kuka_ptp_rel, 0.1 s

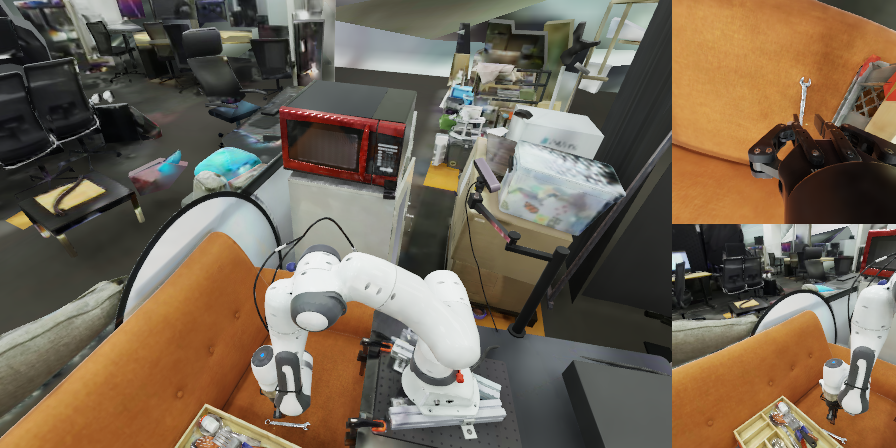R joints 8 61 -1 -120 -3 175 1, 448 54 151, -10 -3 -99, -12 99 -1, 33. Camera 166 554 1416, 16 -77 -62, -98 -20 0

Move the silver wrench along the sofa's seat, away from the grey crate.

PTP_REL {A1 -0.03, A2 -0.06, A3 0.00, A4 -0.17, A5 -0.01, A6 0.28, A7 -0.01}
GRIP(34.1)
